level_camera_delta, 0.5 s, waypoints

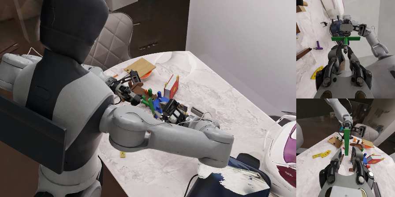R 43 1193 1084, -81 5 58, 55 -27 79, 31. L -44 1201 1148, 81 -3 -59, -18 -96 -20, 12. Camera 1398, 0 72 69, 100 0 0

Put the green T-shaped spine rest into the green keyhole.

R497501503500500500501 L504497499499499498488
